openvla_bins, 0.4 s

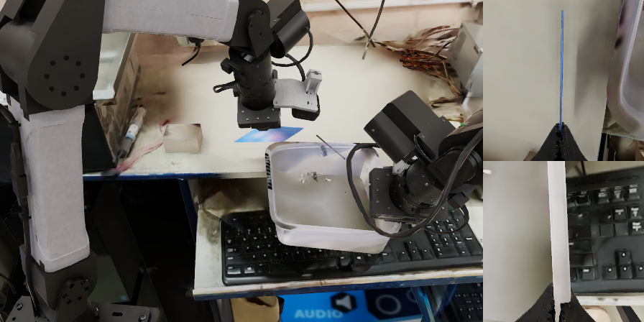R 223 75 668, -5 34 94, 99 10 2, 3. L 38 -61 761, 14 47 87, -1 88 -47, 1. Camera 556, -8 -74 -67

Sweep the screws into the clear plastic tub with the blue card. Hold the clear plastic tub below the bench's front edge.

163 104 109 129 128 129 0 112 124 138 144 128 127 1
